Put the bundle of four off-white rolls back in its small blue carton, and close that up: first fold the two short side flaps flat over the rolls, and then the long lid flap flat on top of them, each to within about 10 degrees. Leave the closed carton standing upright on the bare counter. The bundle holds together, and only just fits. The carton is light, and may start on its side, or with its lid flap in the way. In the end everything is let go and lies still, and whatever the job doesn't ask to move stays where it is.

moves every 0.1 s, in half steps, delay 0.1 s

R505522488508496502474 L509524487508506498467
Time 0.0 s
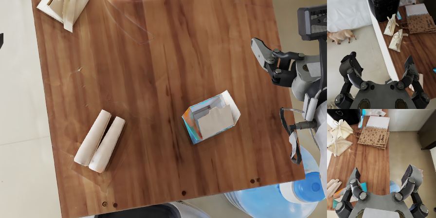C584 R556658295485556582599503517121e603672192 L437653293511555583599501486121e395667189

R513542475516494505474 L520550473516514495467
R516560465512494507484 L522570463512516493479
R518560459512494507500 L515568457510514493495e505500381
R519556455514496505500 L515564451510514495500e507488379
R519554453512496505500 L513564449510514495500
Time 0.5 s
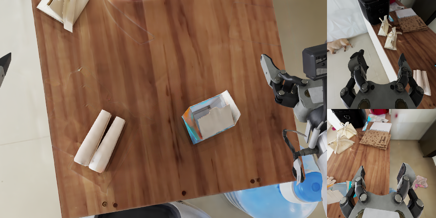C584 R559666289477541588597504523096e601674168 L442663287524542588597500474088e397670167

R517550449512494505500 L511558445510512495500
R517548447514496507500 L508556439508510496500
R517548447512496507500 L508550439508510496500
R513544443510496505500e479458415 L508544437508508496500
R509538441512496503500 L508542433506508498500
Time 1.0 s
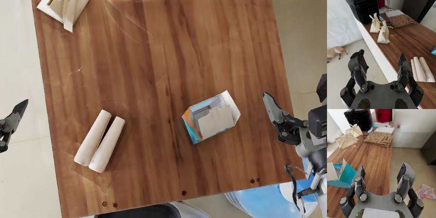C584 R561675277470524592595505530096e594668141 L446674273536529589593500463088e400662142

R503536442512496505500 L510540433504508498500
R495532442508496506500 L514534435502506498500
R486528441508496504500 L520532433502504498500
R483524445508498504500 L524526434502504498500
R469524450506498504500 L532526438
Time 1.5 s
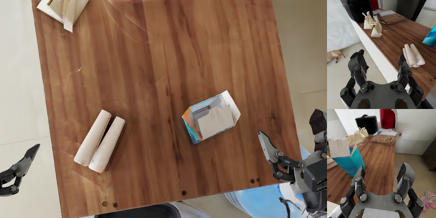C584 R559681263465511593594503535096e589658126 L450681257541523588590501457088e404651126

R457520454506498504500 L541524442
R455518459504498504500 L543522443500502498500
R454516467 L549522451
R448512473500498502500 L554526457
R449506477 L552522463
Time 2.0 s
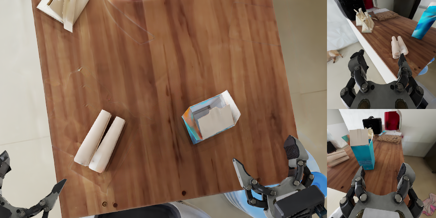C584 R550685253463507593593503537096e583653120 L459686245542522588590502456088e408643119

R467504488 L533514474
R472502494 L527512482
R472502496 L529512486498498500500
R472500496 L529512488
R478500497 L525510490
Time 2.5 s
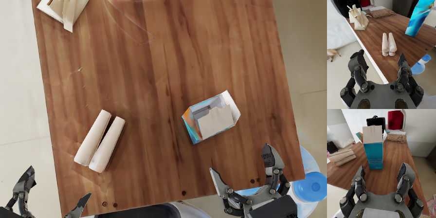C584 R540686249462506592593504538096e580653119 L469690239542523588590501457088e413643116

R482500497 L520508493
R486500497 L516506495
R488500499 L512504497
R490500499 L512504497
R490502499 L512504495
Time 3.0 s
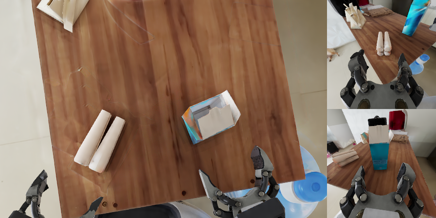C584 R536687249462506592593504538096e578653118 L473692237542523588590501457088e415644116

R490502499 L512504495
R492502500 L510502497
R496500500 L504502500
hold
hold
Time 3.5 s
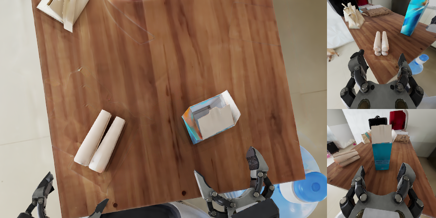C584 R534687248462506592593504538096e577654119 L475692236542523588590501457088e416645116

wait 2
R491502521502500502500 L507508518496500500500
R484504535502498502500 L512514529492500502500
R484502537 L514510531
R491498523 L509504517
R493498518 L507506514498500500500
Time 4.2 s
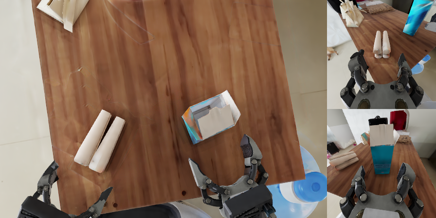C584 R532687254462505592592504538096e576660122 L477695241541527587590500457088e418650119

R491502519500498500500 L507510516496502502500
R491500519 L507506516
R493500514 L507504514498500500500
R495500512 L507506510
R495502512498498500500 L507504510
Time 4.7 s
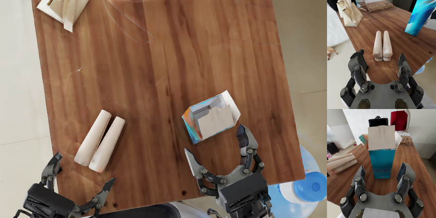C584 R530688258461505592592504539096e575664126 L478696245541529586590500457088e419654121

R495502512 L504506508498502500500
R495500512 L504506508496502500500
R494500508 L504504508
R496500504 L502500504
hold
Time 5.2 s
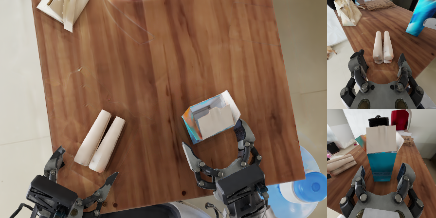C584 R529688261460506592592504540096e575666128 L479697247542530586590500456088e420657123

hold
hold
R500500500500498500460 L502502498500500500460
R500500500500498500460 L502502498500500500460
R502500500500500500472 L500500500500500500460
R502500500500500500491 L500500500500500500460
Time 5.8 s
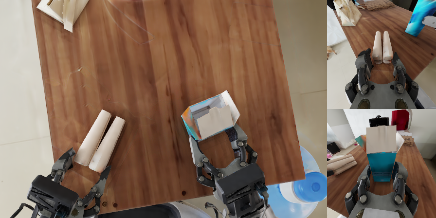C584 R529688261460505591591504540063e575666128 L479697247542530586590500456053e420657123

R502500500500500500493 L500500500500500502460
R500500500500500500493 L500500500500500502460
R500500500500500500493 L500500500500500500460
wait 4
R498496498500494500490 L499482524496506504490
R496490498500490500490 L499464546492512506490
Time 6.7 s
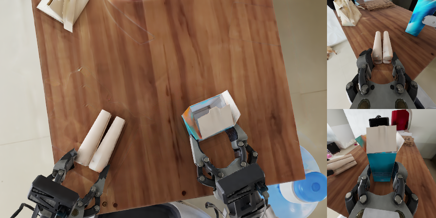C584 R529688260459505591591505541062e575667128 L479697247543532585589500455050e420658124

R496486500502488500490 L496448560496512508490
R496486502502486500490 L496442562498512508490
R494490502502484500490 L498444564496514508490
R494490502502484500490 L496444564496514508490
R492494500502484498490 L496442566494514508490
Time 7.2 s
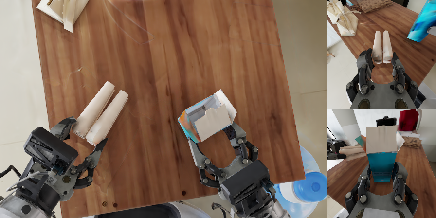C584 R527686260448505585585506552062e581667131 L479688260550543575583502444050e419670140

R490498501502482498490 L496442564492512508490
R490500501500482498490 L496440566492512508490
R488500503500478498490 L497438558485512511490
R482498501502472500490 L497430552479508513490
R490498505502482498490 L500444538488504507490
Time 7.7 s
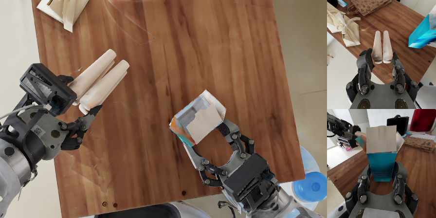C584 R523685259433505574574506567062e588669138 L478677273553559561576499435050e417680173

R490498505502480498490 L501450524486502505490e453470613
R480498499500470500490 L499456512471498510490e366406646
R478500503502468498490 L495446516473496516490
R474500504502468498490 L489456513473496518490
R474500504502466498490 L492460504473494514490
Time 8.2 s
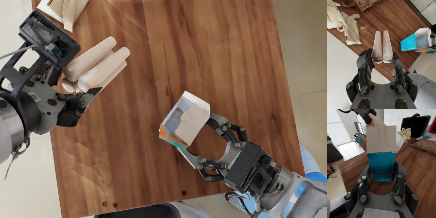C584 R518685259417505555555505583062e596672150 L479665276549575544577487438050e400663207

R474498504502466500490e549496585 L492464502473488514490e451360579
R474498504502468500490e549490589 L494468496473488512490e470370562
R474502500502466496490 L494470496473486512490
R474500504502468498490 L496472492473484512490
R474498506502470500490e517492583 L497474488473486510490e502398532
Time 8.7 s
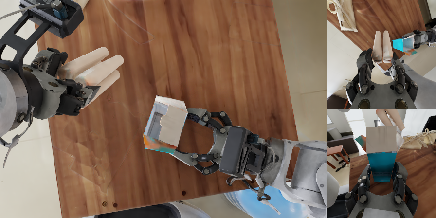C584 R512685258405505530530505595062e604672168 L479659274539588526584478450050e390634225

R474498506500474500490e519486581 L495476488473484510490
R478500503502474498490 L495478490473482512490
R478500503502476498490 L501482482473482510490
R478502505502478500490e517470579 L499482482473482510490
R482506503502480500490e523460577 L499484480473482510490
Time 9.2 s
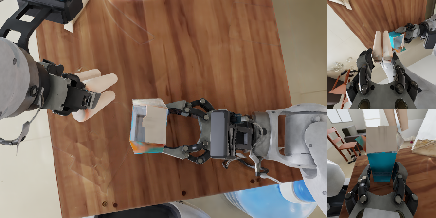C584 R505685258400504504504505600062e606670187 L479653268528596502593473473050e393611231

R490514503502484496490 L499484482473482510490
R492512502500488498490 L501486482474484508490
R494508500500492498490e504480534 L499488486480484507490
R496508500 L499490488484488507490
R496504502 L500494494492494502490
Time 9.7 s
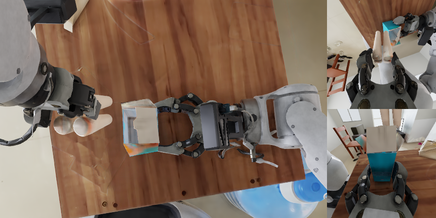C584 R502687258400504493493505600062e609664200 L479650262523596484597475493050e397598233

L500496496492496502490
Re511476521 L500496492488492503490e512464495
Re514470525 L499494490488492505490e514454493
R504504498 L498492492490492505490
L500494494490494505490
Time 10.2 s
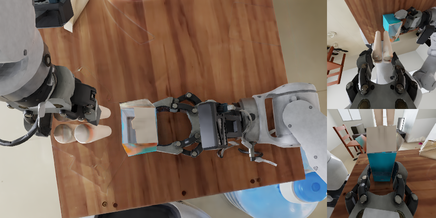C584 R502688259400505492492505600062e610660203 L479649259522594475598478503050e399590232

L500498500496496502490
Re507482518
Re507482516
hold
hold
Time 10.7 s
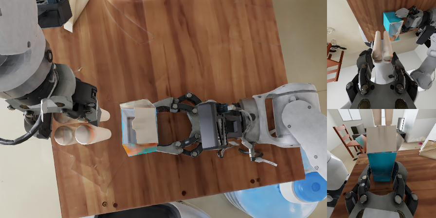C584 R502688259400505492492505600062e611659204 L479649259521594472598479505050e401588232

hold
L516512501
L534524504498500500490
L542518502498502504490
L542506502
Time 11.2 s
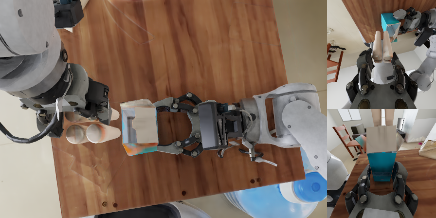C584 R502688259400505492493505600062e611658205 L484651259521594472598479506050e405587234

L544490503500500508490
L546482503501500510490e572446504
L552482505501502514490
L556486507501500514490
L556500505501500514490
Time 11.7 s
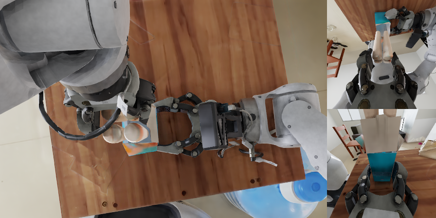C584 R502688259400505492493505600062e611658205 L495649259514595471599486505050e419578236

L550512505503500516490
L544522501501500516490e588484497
L536526504501500516490
L520524505500500508490
L508520502
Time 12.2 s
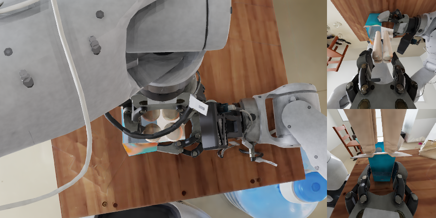C584 R502688259400505492493505600062e611658205 L507652260502596471600500506050e442573236

L502512500e514492493
L500506500e514488491
L478484501
L460468498
L466474502
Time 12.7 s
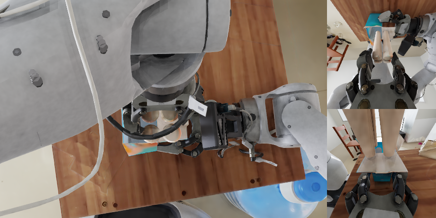C584 R502688259400505492493505600062e611658205 L506652259501596470600500506050e443571235

L480490501e503472480
L486498497e513472477
L484496503
L486496501
L492498498
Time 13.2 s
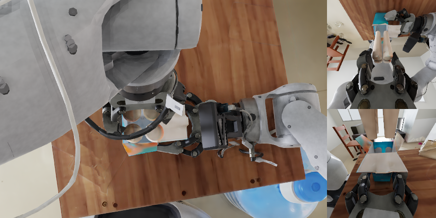C584 R502688259400505492493505600062e611658205 L501649260501596471600500506050e441566231

Le515486485
Le517486487
L496500504
hold
hold
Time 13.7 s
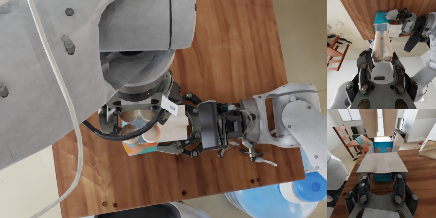C584 R502688259400505492493505600062e611658205 L500649259501596471600500506050e443564229

hold
hold
L502520500500504500490
L502540498500506500490
L500552496
L500552496e516510507
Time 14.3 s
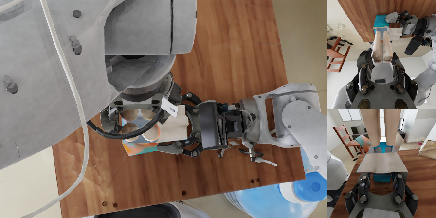C584 R502688259400505492493505600062e611658205 L500653260501596472600500504050e443565230

L500556496e520508505
L494554498
L496548498
L500528496
L500522496
